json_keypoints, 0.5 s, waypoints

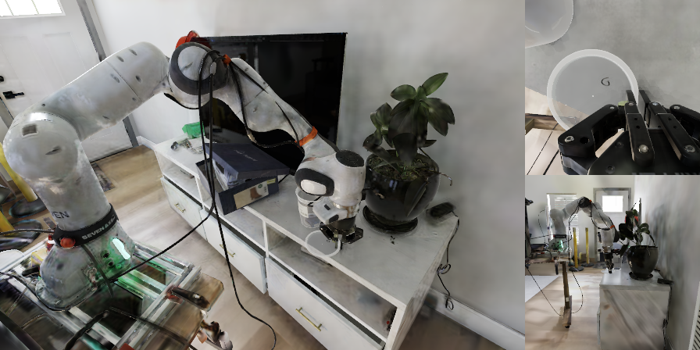R 416 -517 518, 12 2 -99, 14 -99 -1, 11. Camera -203 -629 1168, 73 45 -52, 48 -88 -9
{"arm": {"points": [401.0, -519.7, 636.8, 413.5, -501.5, 517.9, 417.7, -532.0, 517.7]}}

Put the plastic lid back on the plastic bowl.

{"arm": {"points": [365.1, -467.3, 766.3, 376.9, -452.5, 647.4, 380.6, -472.2, 647.0]}}
